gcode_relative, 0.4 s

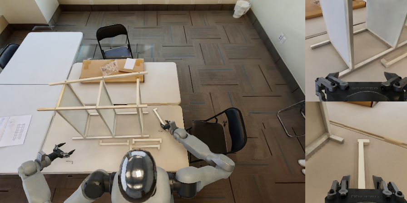R 552 -155 44, 68 36 -64, 47 -88 0, 50. L 298 576 150, 69 -42 -59, -51 -86 2, 102. Camera -97 -46 1387, 55 -1 -84, -1 -100 1

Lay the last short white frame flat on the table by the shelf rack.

T1 G91 G1 X8.1 Y2.8 Z-22.5 A-0.2 B0.0 C0.0 S49.7
